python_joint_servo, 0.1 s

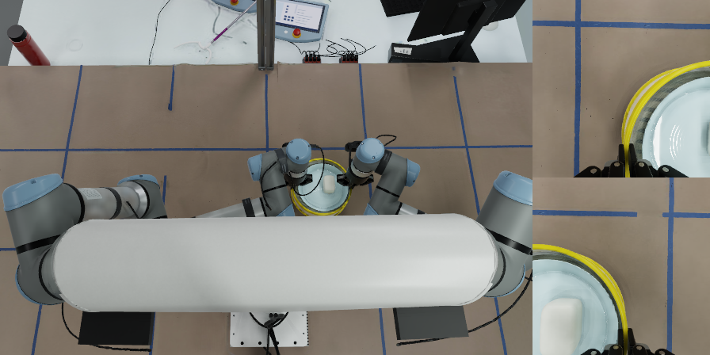R joints 37 -77 113 -88 114 63, 400 -306 107, 0 0 -100, -1 -100 0, 8. L joints -24 -154 -74 -86 -106 -73, 403 -94 108, 0 0 -100, -1 -100 0, 8. Camera -154 17 1636, 36 -1 -93, -2 -100 0
right.servo_j([0.647, -1.349, 1.964, -1.527, 1.984, 1.098])
right.gripper.move(0.008)
left.servo_j([-0.418, -2.687, -1.293, -1.500, -1.850, -1.270])
left.gripper.move(0.008)

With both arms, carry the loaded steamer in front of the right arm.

right.servo_j([0.668, -1.399, 1.976, -1.497, 2.000, 1.079])
right.gripper.move(0.000)
left.servo_j([-0.406, -2.743, -1.221, -1.518, -1.842, -1.280])
left.gripper.move(0.000)
